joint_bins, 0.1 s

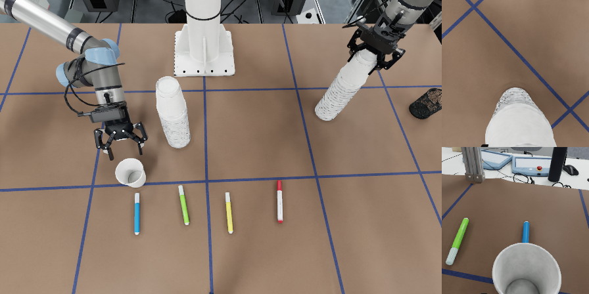R joints 27 -77 98 -47 64 58, 542 -262 105, 75 11 -66, 16 -99 1, 88. L joints -52 -77 -137 -89 -124 -5, 328 484 264, 0 0 -100, -72 -70 0, 71. Camera 840 -15 825, -41 7 -91, 6 100 5

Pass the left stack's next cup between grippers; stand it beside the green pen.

128 128 128 128 128 128 255 121 123 122 143 124 136 208
